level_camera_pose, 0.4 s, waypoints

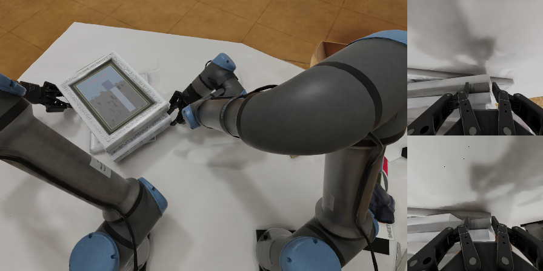R -135 698 395, -67 68 -30, 41 0 -91, 50. L -555 692 477, 60 75 27, -41 0 91, 51. Camera 754, 0 91 42, 100 0 0
R466674349433568470541500409050 L361673369560575527459500591051

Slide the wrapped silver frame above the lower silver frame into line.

R466674348432567470540500408050 L361673370561575526461500592050
